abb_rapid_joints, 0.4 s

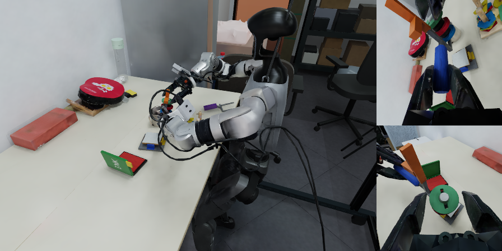R joints -69 -28 33 -16 87 59 -30, 321 86 212, 52 73 -44, 83 -56 4, 53. L joints -65 107 -87 2 -28 -51 -16, 295 193 193, 59 -71 -38, -59 -6 -81, 20. Camera -16 792 627, 28 -77 -57, -94 -35 0
T_ROB_R: MoveAbsJ [-69.2,-28.2,33.3,-16.2,86.9,58.7,-30.0], vmax, fine, tool0;
T_ROB_R: g_MoveTo 52.8;
T_ROB_L: MoveAbsJ [-65.0,107.4,-87.0,2.3,-28.0,-50.8,-16.0], vmax, fine, tool0;
T_ROB_L: g_MoveTo 20.0;

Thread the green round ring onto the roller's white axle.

T_ROB_R: MoveAbsJ [-65.2,-35.2,28.6,-28.1,88.3,58.4,-32.5], vmax, fine, tool0;
T_ROB_R: g_MoveTo 52.4;
T_ROB_L: g_MoveTo 7.7;
